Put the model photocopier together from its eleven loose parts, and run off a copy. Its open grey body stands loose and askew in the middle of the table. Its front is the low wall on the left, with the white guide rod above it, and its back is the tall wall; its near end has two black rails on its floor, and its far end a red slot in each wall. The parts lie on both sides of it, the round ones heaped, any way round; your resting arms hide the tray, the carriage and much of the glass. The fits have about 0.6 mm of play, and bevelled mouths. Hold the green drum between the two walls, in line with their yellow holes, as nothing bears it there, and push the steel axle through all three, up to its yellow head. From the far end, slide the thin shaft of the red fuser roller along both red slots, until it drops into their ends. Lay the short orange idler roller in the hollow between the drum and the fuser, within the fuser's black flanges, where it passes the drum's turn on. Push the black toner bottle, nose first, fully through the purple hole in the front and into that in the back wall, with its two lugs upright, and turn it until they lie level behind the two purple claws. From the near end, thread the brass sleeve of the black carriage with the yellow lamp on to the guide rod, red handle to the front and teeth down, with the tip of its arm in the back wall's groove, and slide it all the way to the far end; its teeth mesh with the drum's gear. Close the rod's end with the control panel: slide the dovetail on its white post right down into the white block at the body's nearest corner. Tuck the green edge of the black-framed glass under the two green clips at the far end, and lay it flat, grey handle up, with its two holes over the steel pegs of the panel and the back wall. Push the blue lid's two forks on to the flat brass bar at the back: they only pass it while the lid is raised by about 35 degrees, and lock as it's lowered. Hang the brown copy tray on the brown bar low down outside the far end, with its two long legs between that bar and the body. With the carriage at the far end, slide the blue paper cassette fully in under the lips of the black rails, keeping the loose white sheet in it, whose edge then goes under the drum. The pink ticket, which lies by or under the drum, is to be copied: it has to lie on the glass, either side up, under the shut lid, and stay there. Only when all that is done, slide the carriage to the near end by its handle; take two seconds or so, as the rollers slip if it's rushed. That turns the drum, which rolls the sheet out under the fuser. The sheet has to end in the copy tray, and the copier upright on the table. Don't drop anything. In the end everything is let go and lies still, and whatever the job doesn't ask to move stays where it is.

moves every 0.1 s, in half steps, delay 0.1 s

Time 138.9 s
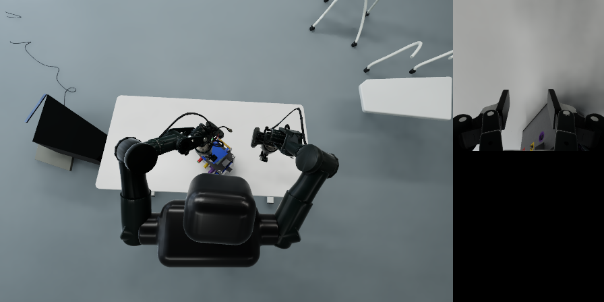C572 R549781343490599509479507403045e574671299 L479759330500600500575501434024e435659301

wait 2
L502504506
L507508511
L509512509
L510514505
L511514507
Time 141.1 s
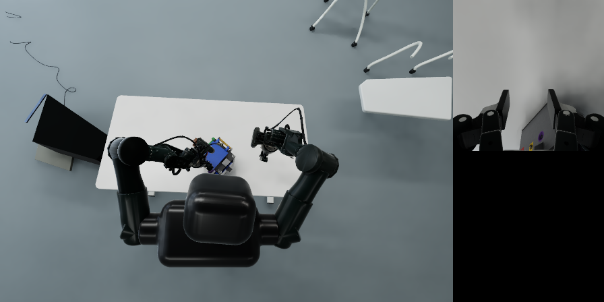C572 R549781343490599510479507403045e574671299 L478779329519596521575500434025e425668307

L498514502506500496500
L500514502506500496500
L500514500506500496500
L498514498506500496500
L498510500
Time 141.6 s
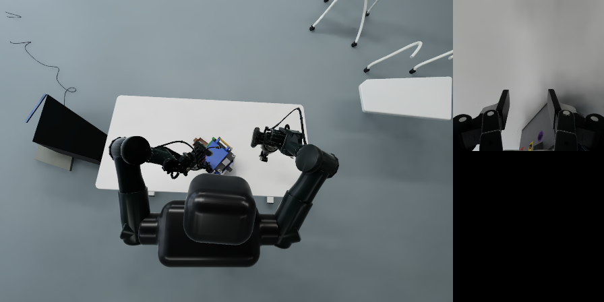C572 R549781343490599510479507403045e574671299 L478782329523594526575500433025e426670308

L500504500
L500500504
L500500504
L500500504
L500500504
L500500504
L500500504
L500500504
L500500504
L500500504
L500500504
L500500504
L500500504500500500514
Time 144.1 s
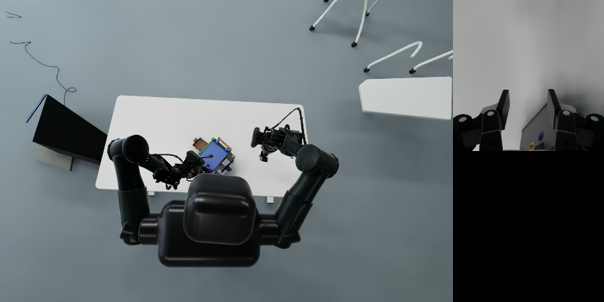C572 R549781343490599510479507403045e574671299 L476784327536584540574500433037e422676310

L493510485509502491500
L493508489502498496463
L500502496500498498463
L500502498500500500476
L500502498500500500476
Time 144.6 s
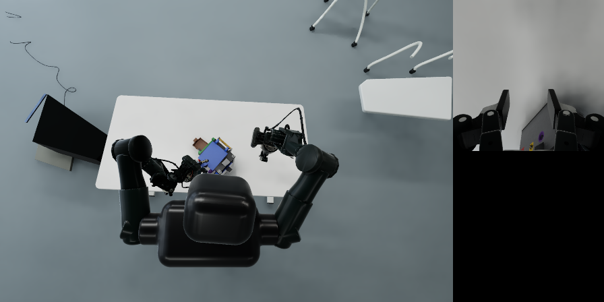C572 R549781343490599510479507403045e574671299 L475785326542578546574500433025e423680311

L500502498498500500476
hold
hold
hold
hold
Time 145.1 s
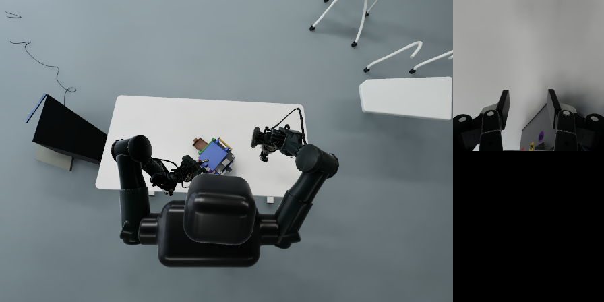C572 R549781343490599510479507403045e574671299 L475785326542578546574500433025e422679311

L500478500489502511490
L498454500476502522490
L507434511476502522490
L512430521480502520490
L516434525480502520490
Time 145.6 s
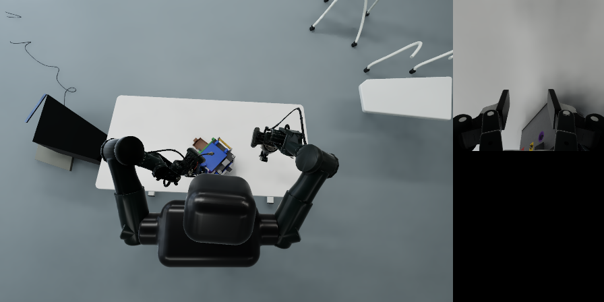C572 R549781343490599510479507403045e574671299 L474778324528591529574499432025e422667306

L516438527480504520490
L520442528480504520490
L520448528478502522490
L524452528480504522490
L524456526480504522490
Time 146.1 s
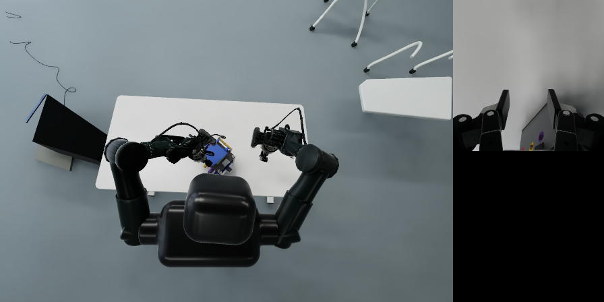C572 R549781343490599510479507403045e574671299 L476766328510599508573498431025e429658301

L517476517489502511490
L513494509
hold
hold
hold
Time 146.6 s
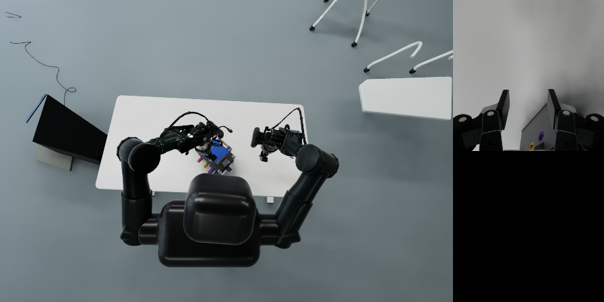C572 R549781343490599510479507403045e574671299 L479761331501600499572498430025e437659301

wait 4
L498502500498500504490
L494506498495500508490
L496510500497500506490
L500510504
L500508504
L500508506
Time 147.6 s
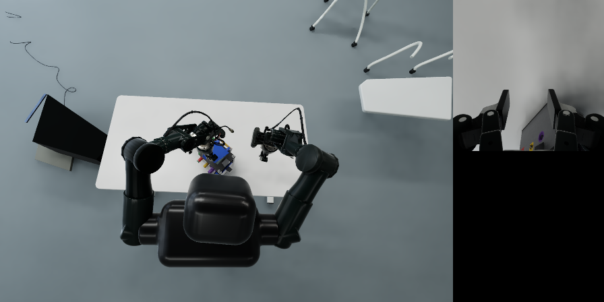C572 R549781343490599510479507403045e574671299 L480762331498600496572499430025e440661302

L500506506
L498502502
hold
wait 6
L502502504
L505506508
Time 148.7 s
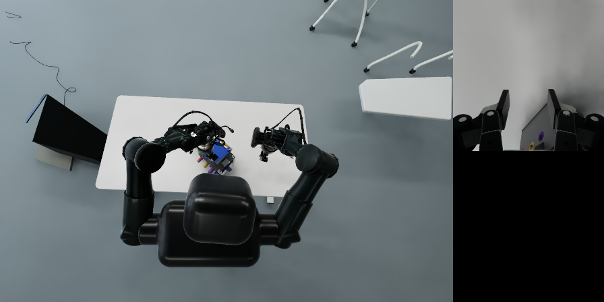C572 R549781343490599510479507403045e574671299 L480763332498600496572499430025e440662303

L506508505
L506508505
L507508507
L507508507
L506508505
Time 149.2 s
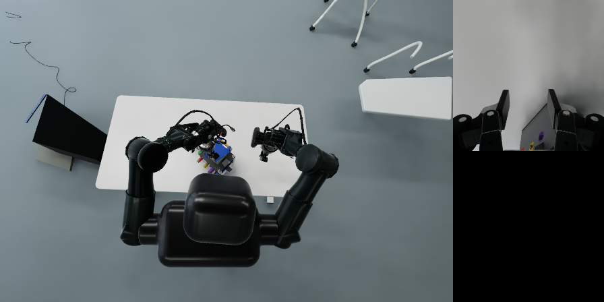C572 R549781343490599510479507403045e574671299 L481764334498600496572499431025e441664304

L506508505
L504506504e497514508
Le495510506
hold
hold
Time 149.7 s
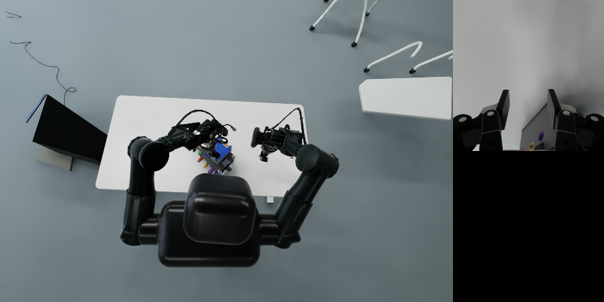C572 R549781343490599510479507403045e574671299 L482765335498600497572499430025e441666305

hold
L496512494504500496508
L491520491507500491500
L489524487509500491500
L491524489509500491500
L491526489509500489500
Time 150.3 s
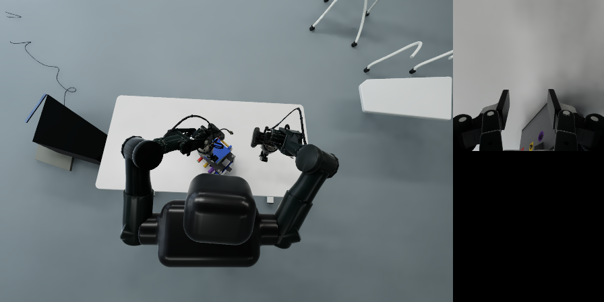C572 R549781343490599510479507403045e574671299 L480769333503600502572500430025e437665305

L491526491509498489500
L493526491509498491500
L493526493509500491500e463520511
L494526495509500489500e461524513
L496528494509498489500
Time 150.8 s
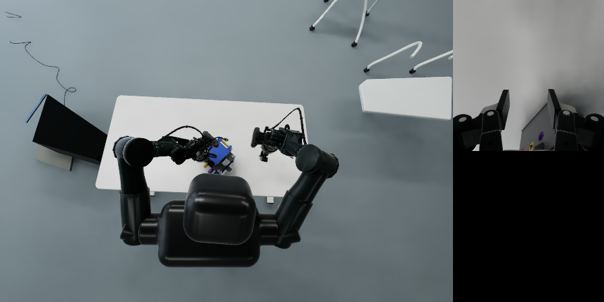C572 R549781343490599510479507403045e574671299 L479776331511599512571500430025e430667306

L498516496505500494500
L498514496504500496500
L498516498505500494500
L498518498505500494500
L500510500
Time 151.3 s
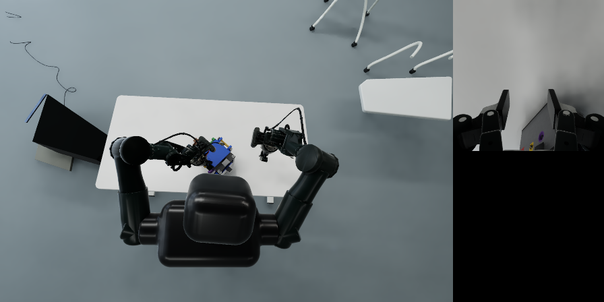C572 R549781343490599510479507403045e574671299 L478781330517597517571500430025e426670308

L500508500504498498500
L500512500506498496500
L500514500506500496500
L500514500504500496500
L500508500
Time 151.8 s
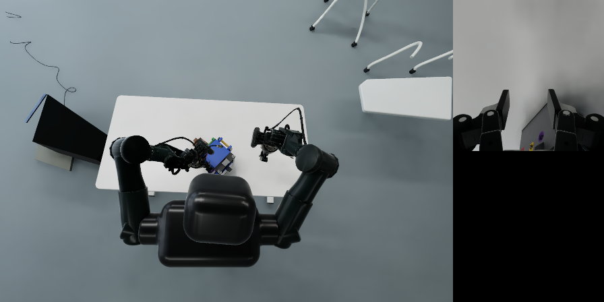C572 R549781343490599510479507403045e574671299 L478784330520596521572500430025e425672309

hold
hold
hold
hold
L500500500502500498514
L500500500502500498511
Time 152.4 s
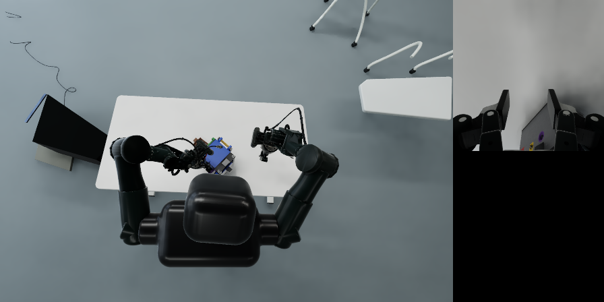C572 R549781343490599510479507403045e574671299 L478785330522595522572500430027e424673309

L498502496498500502506
L498502496
hold
hold
L496472494
L491446489500500498500
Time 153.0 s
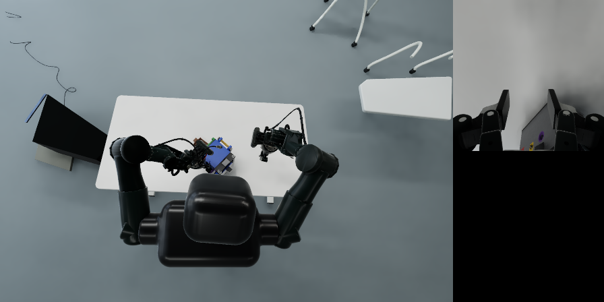C572 R549781343490599510479507403045e574671299 L478785330521595522572500431036e424673309

L512448501503498484492
L533464511502496472492
L541480515501496466495
L543490516501494466500
L538498517501492466500
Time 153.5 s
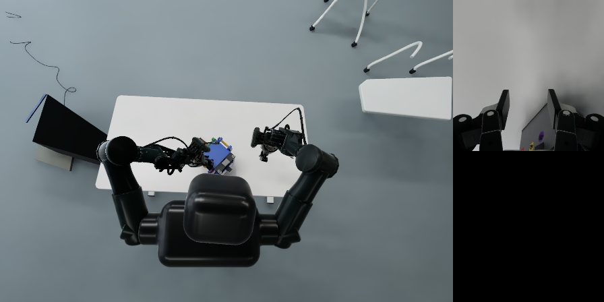C572 R549781343490599510479507403045e574671299 L484775331540589524571487431028e415671307

L532500521503492466500
L518502525505490465500
L510504525505488467500
L494508525508486469500
L486506525509486469500
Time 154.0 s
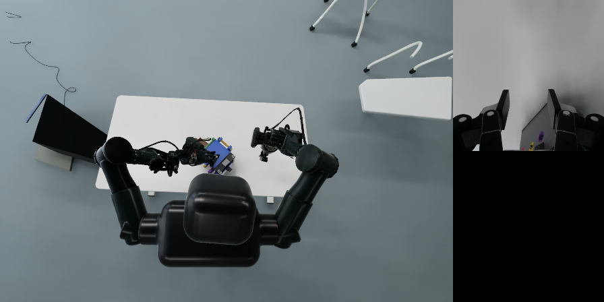C572 R549781343490599510479507403045e574671299 L491773337563570533569468435028e407682308

L468510521510484471500
L455510518514484473500
L438514503516484479500
L425518492517486483500e430564456
L443518489509490489500e438554457
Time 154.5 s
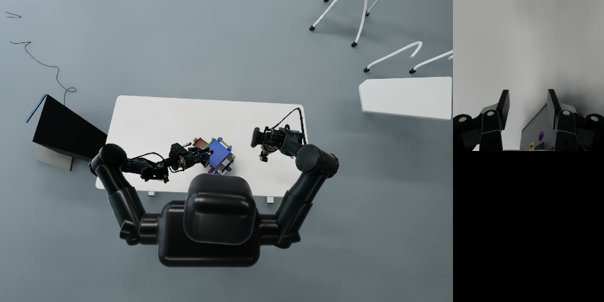C572 R549781343490599510479507403045e574671299 L483773341574546550567461437028e396695304

L441518485507488493500
L439510471513494493500
L439516467510494497500e438542431
L444528473508492499500
L449538470506494500500
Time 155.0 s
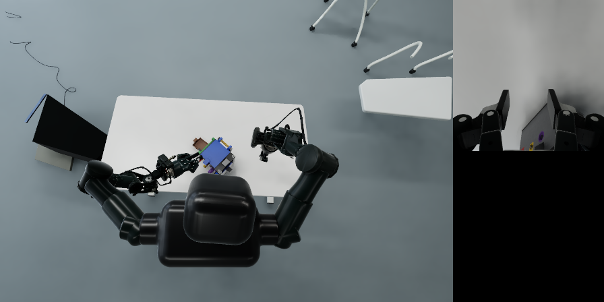C572 R549781343490599510479507403045e574671299 L469775336574534558567464435028e383707291

L466554481
L481560492
L495552492500500500500e502550474
L500532494e498536474
L504524502
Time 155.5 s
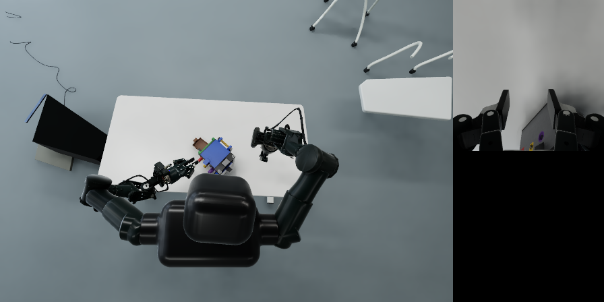C572 R549781343490599510479507403045e574671299 L464786333573532560568466435028e379718282

L513520507
L515518509
L510514505e502528480
L510510505e498528472
L506512505
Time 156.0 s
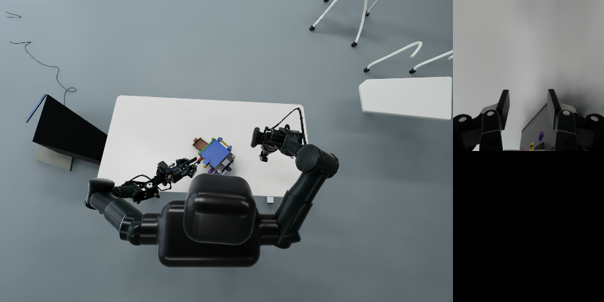C572 R549781343490599510479507403045e574671299 L467789335573532560568466435028e380723280

L511508507
L511506507
L507506507e502520480
L502504504e498518478
L498506498
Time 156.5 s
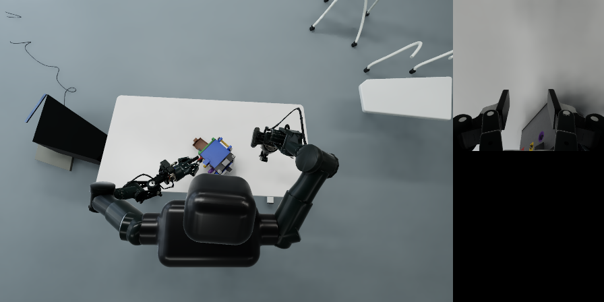C572 R549781343490599510479507403045e574671299 L469790337573532560568466435028e381727277

L500504498
hold
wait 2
L500502498500500500489
L500502500500500500489
L500500500500500500493
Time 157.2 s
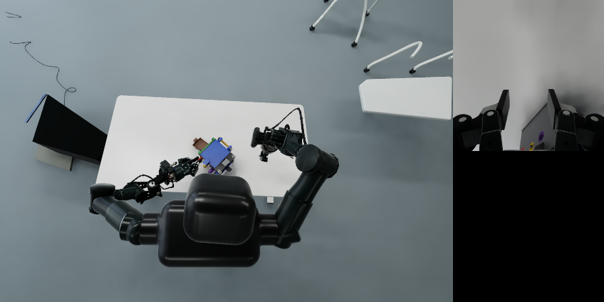C572 R549781343490599510479507403045e574671299 L469791336573532560568466436024e381727276

L496502502
L496502502
L496502502
L502502498
L509502491
L515502487
L518500480e500518476
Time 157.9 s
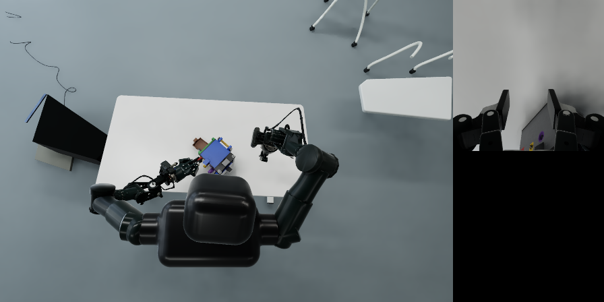C572 R549781343490599510479507403045e574671299 L469791336572532561569466436018e381728276

L522500476e500522472
L522500476
L524500474
L526500474
L526500474
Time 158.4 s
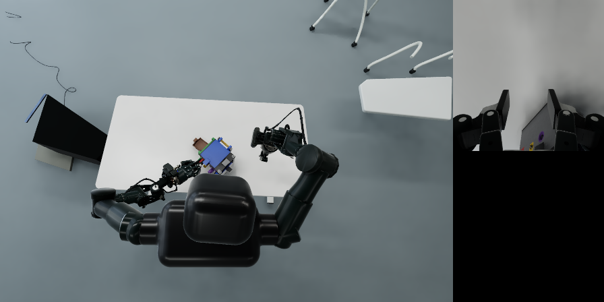C572 R549781343490599510479507403045e574671299 L472791333572533562570467437018e382731272

L526498474e504518478
L526498474e504520474
L528498472
L530498469
L531498467498506496500
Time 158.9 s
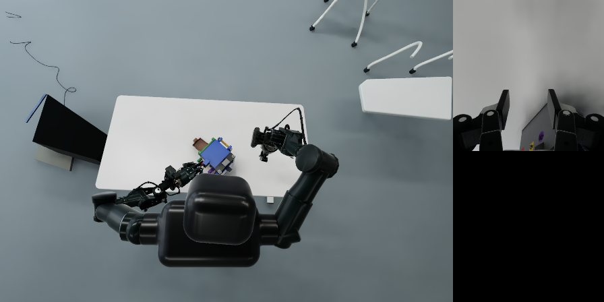C572 R549781343490599510479507403045e574671299 L475791330571533563571467437019e382734269

L532496469498506496500
L532496471500506496500
L532496469500506496500e508518481
L530496471e508518477
L528494474
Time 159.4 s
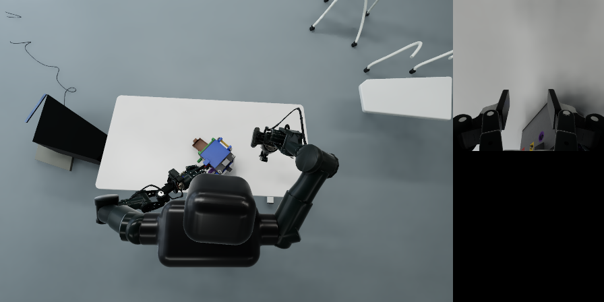C572 R549781343490599510479507403045e574671299 L479792327571533562570467437019e384737267

L530494471498506498500
L526494476
L528494474500506496500
L530494473500506496500
L526494476500504496500
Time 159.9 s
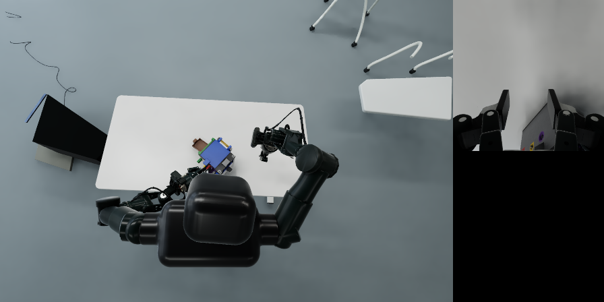C572 R549781343490599510479507403045e574671299 L481792324571533562570467437019e385738265

L520492480
L519492482500506496500
L517492483500506496500
L517492485500506496500
L517494485500506496500
L517494485500506496500
L517492485500506496500
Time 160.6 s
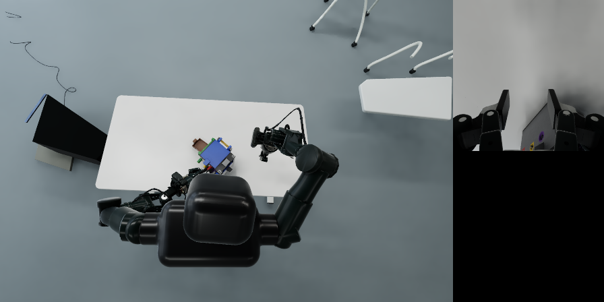C572 R549781343490599510479507403045e574671299 L482792323571533562571467437019e385739265

L517492485500506496500
L515494487
L513494487
L513494489
L513494489
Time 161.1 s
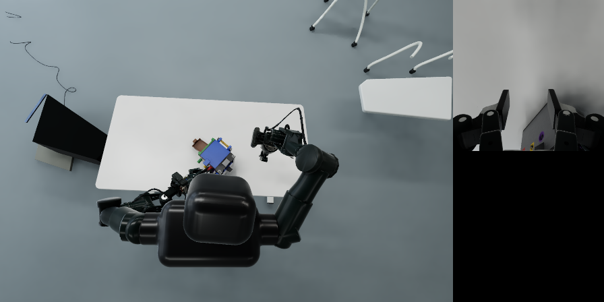C572 R549781343490599510479507403045e574671299 L483792323571533562570467437019e385739264

L513494489
L513494489
L513494489
L513494489
L513494489
L513494489
L513494489
L513494491
L515494487500500498500
L517494485500498498500
L517494485
L515494485
L513494487
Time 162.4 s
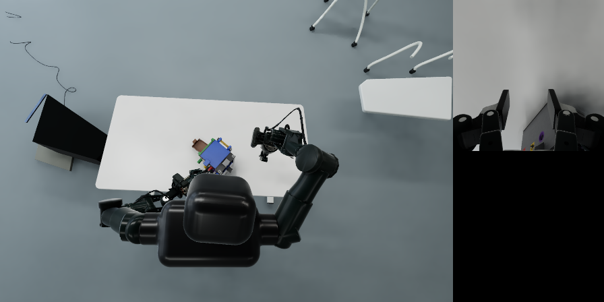C572 R549781343490599510479507403045e574671299 L483792322570533564572467439019e386740264

L513494489
L513494489
L513494489
L513494489
L513494489
L513494489
L513494489
L511494489
L511494491
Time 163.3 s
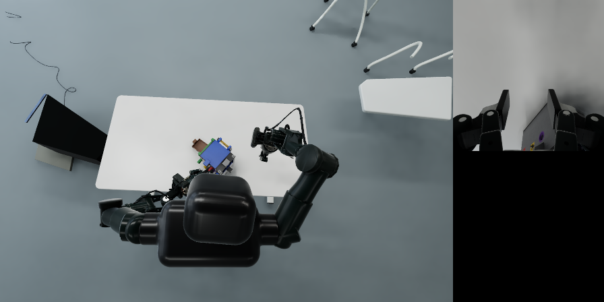C572 R549781343490599510479507403045e574671299 L484792322570533563572467439019e386740264

L511494491
L511494491
L511494491
L509494491
L509494491
L509494491
L509494491
L509494493
L509494493
L509494493
L509494493
L509494493
L509494493
L509494493
L509494493
L509494491500500498500
L511494489
L511494491
L509494493
L509494493
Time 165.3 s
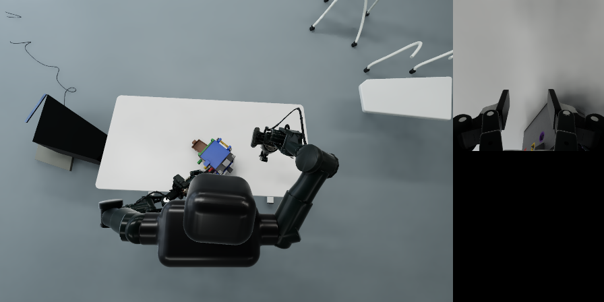C572 R549781343490599510479507403045e574671299 L484792321569533564572466439019e386741263

L510494495
L508494495
L506494498
L506494498
L504496500
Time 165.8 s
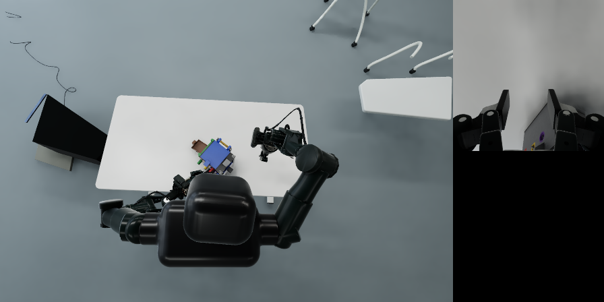C572 R549781343490599510479507403045e574671299 L485792320570533563571466439019e386741263

L504496500
L502496500
L502496502
L502496502
L502496502
L502496502
L500496502
L500496502
L502496502
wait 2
L498496502500498500506
L498496504500498500506
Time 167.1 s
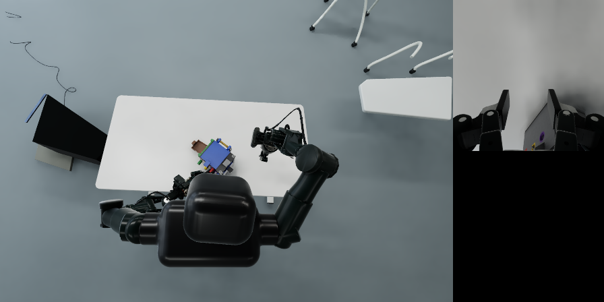C572 R549781343490599510479507403045e574671299 L485792320570533563571466439020e386740263

L475488486
L454484474
L456496476
L432490480498496504500
L406468478498496504500
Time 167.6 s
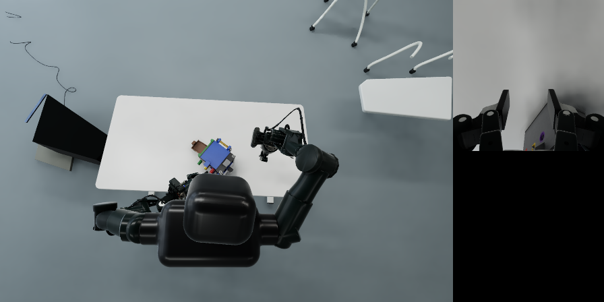C572 R549781343490599510479507403045e574671299 L481785315572530563569464437025e382736260

L427488486497496508500e459444469
L462510501497496508500e486480479
L480516506498496506500
L482516505498496506500
L482516505498496506500
